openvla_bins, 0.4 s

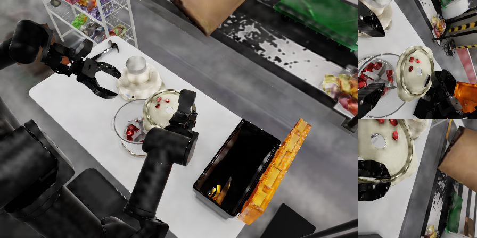R 46 -22 997, 23 -27 93, 95 29 -15, 6. L -232 -126 989, 76 36 54, -2 85 -53, 90. Camera 1024, 0 -53 -85

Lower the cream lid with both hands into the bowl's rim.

59 140 123 128 123 118 0 128 128 128 128 128 128 222
